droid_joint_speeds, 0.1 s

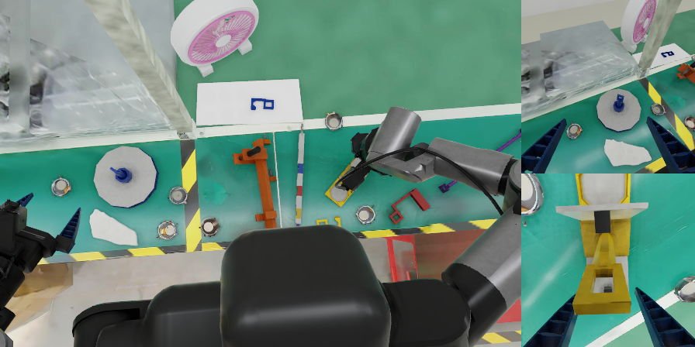R joints -59 -69 83 -103 118 -59 15, 338 -293 43, 8 -9 -99, 71 70 0, 65. L joints 30 26 55 -123 -86 -77 -39, 248 418 250, 77 -30 -56, -37 -93 0, 101. Camera 129 3 1147, 17 -1 -99, -8 -100 0

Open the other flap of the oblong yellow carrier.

[-0.03, 0.00, -0.15, 0.67, -1.23, 0.13, -1.21, 0.35, 0.00, 0.00, 0.00, 0.00, 0.00, 0.00, 0.00, 0.00]
